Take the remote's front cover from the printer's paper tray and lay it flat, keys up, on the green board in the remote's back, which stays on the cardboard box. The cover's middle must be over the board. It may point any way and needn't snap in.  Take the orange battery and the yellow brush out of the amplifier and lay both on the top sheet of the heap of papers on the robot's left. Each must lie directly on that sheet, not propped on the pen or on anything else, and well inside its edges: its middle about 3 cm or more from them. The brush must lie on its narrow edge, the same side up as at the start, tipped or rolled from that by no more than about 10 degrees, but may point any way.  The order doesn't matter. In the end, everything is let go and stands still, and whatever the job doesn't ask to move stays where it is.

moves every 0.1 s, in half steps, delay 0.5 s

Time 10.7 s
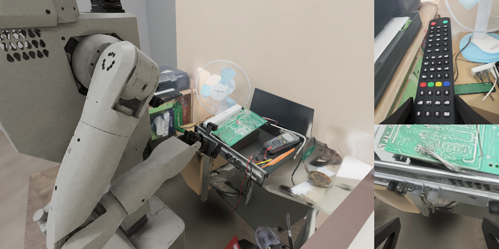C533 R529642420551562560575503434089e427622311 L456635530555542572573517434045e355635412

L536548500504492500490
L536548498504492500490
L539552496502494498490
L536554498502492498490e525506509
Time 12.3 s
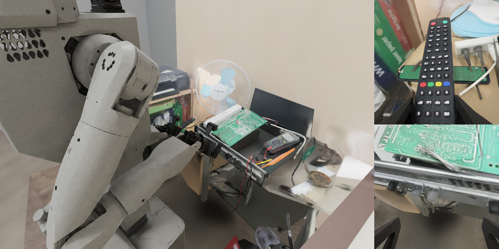C533 R529642420551562560575503434089e427622311 L484685523542541581583519447044e379638411

L494510521
L496508516
L498504514
L500502514e496502522
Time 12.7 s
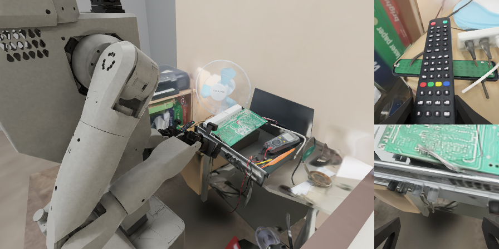C533 R529642420551562560575503434089e427622311 L486692524542542581583519447044e381639415

L500504514e495502524
L498500518
L496496516
L497492512
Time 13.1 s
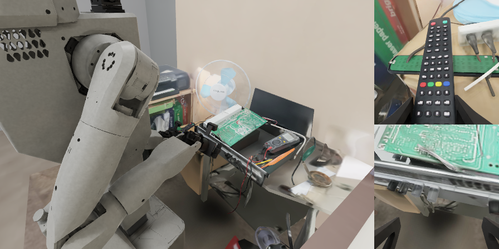C533 R529642420551562560575503434089e427622311 L485695525542542581583520447044e381639418

L497490512
L497488512
L497488512
L497492508
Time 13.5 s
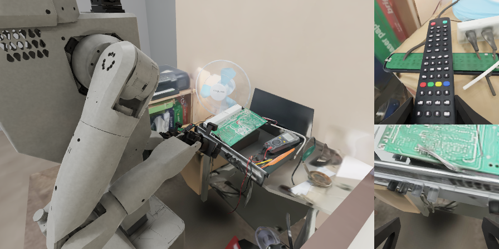C533 R529642420551562560575503434089e427622311 L486697526542542581583519447044e381639420

L497494508
L497494508
L499494508
L499494508
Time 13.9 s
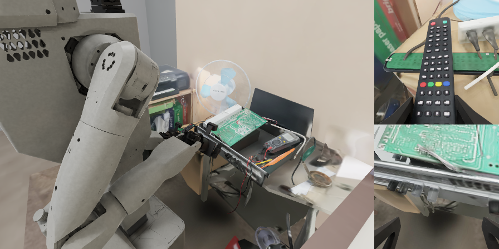C533 R529642420551562560575503434089e427622311 L486697526542542581583519448044e381639420

L499492508
L497492506
L497494506
L497496506
L497494506
L497494506
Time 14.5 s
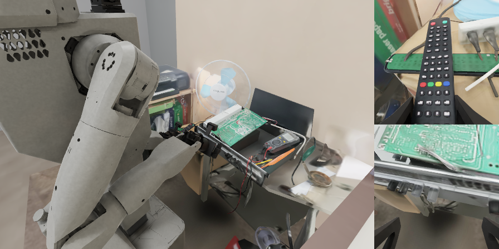C533 R529642420551562560575503434089e427622311 L486697526542541581583519448044e381639420

L497494506
L497494506
L497494506
L497496506
L497496506
L498496504
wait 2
L499508508
L500516514502502502490
L504516517
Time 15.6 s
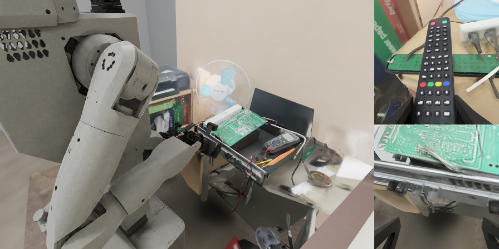C533 R529642420551562560575503434089e427622311 L486697527541541581583519448044e381639421

L503510512
L503508506
L504510504500502500490
L506510505e498500516
L506508505e498500516
L502508504
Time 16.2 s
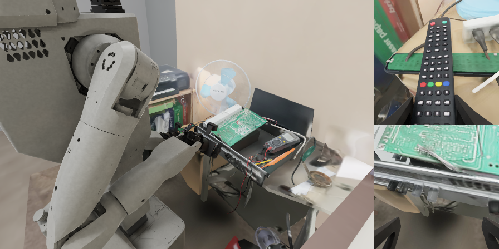C533 R529642420551562560575503434089e427622311 L485700529541541581583520448044e382640423

L500504502
hold
hold
hold
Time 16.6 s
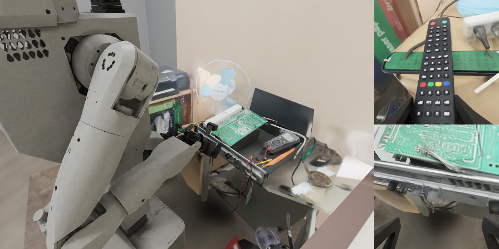C533 R529642420551562560575503434089e427622311 L486701530542541581582520447044e382640424

hold
L504498500498502498514
L504498498498502498510
R513466487507500489500 L495476487498502500521
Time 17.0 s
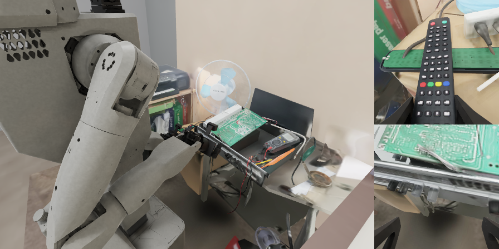C533 R529642420551562560575503434089e427622311 L486703530542541581582521447044e382640425

R529432477514500479500 L483454476498502500513
R548438469510502481500e524490466 L475448467500500500515
R555462476505502490500e540506480 L467470456498500502509
R552478486505500494500 L468486460498500502505
R559476490505502494500 L468486460498502502509
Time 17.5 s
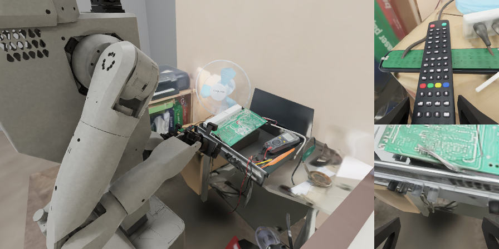C533 R530640420552560561575503434089e428622309 L486701530542541581582520447058e381640424

R562480489 L468478460498500504508
R557482492502502498500 L472476465498500502505
R565484491502504496500 L484490478
R561494497502504498500 L493504487
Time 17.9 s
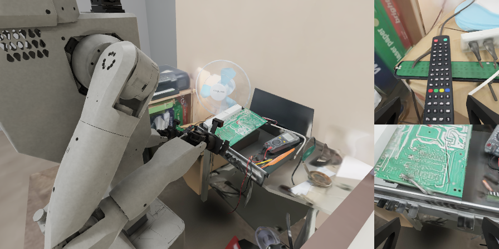C533 R541630414558551563574499432089e432621306 L482691524543540581583518447072e374639419

R559498498 L497508494
R538494498e543508497 L498506496
R530496499500502500500e539504492 L498506496
R530500497 L498504498
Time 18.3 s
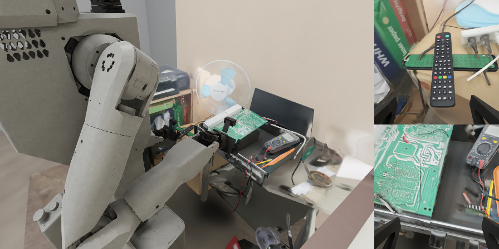C533 R553627412561549563572499431089e441625308 L478686519543540581583518447080e369638414

R528502499500502500500 L498504498
R528500499
R522498500500502500500e529502495
R518500500e529498489
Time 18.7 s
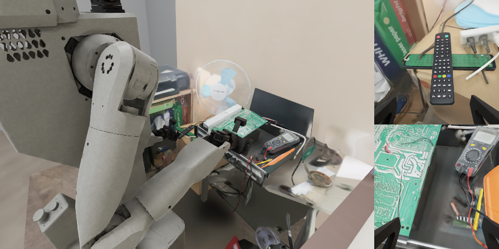C533 R561627411562549562571500430089e448628310 L478686519543541581583518447080e368638414

R518500500
R516500500500502500500
R516498500
R512498499e524496486
